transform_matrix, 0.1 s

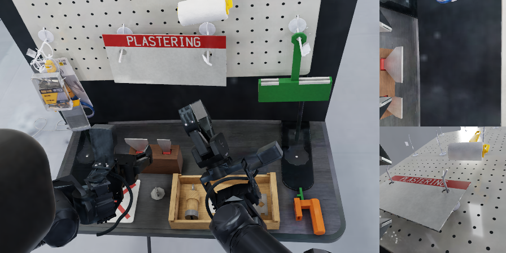R 540 -91 300, 63 40 66, 76 -14 -64, 69. L 554 78 136, 89 -4 -45, -4 -100 0, 83. Camera 9 -202 883, 63 14 -76, 8 -99 -12
right matrix: 0.164 0.759 0.630 0.540 -0.904 -0.140 0.404 -0.091 0.395 -0.636 0.663 0.300; gripper: 0.069
left matrix: 0.449 -0.040 0.893 0.554 -0.017 -0.999 -0.036 0.078 0.893 0.002 -0.450 0.136; gripper: 0.083

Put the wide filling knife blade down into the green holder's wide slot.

right matrix: 0.100 0.706 0.701 0.535 -0.871 -0.279 0.405 -0.080 0.481 -0.651 0.587 0.313; gripper: 0.070
left matrix: 0.449 -0.040 0.893 0.554 -0.017 -0.999 -0.036 0.078 0.893 0.001 -0.449 0.137
